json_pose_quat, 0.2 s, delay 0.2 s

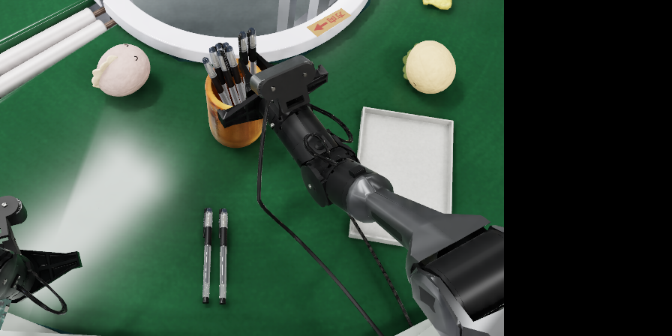R 518 -19 173, 87 47 -13, -47 88 -1, 22. L 227 286 76, 23 12 -97, -30 95 5, 9. Camera 7 -9 850, 45 -1 -89, 0 -100 2
{"right": {"position": [0.518, -0.019, 0.173], "rotation": [0.641, -0.186, 0.727, 0.160], "gripper": 0.022}, "left": {"position": [0.227, 0.286, 0.076], "rotation": [0.123, -0.145, 0.981, 0.043], "gripper": 0.009}}

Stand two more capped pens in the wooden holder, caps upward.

{"right": {"position": [0.518, -0.016, 0.139], "rotation": [0.622, -0.190, 0.743, 0.155], "gripper": 0.017}, "left": {"rotation": [0.123, -0.145, 0.981, 0.044]}}
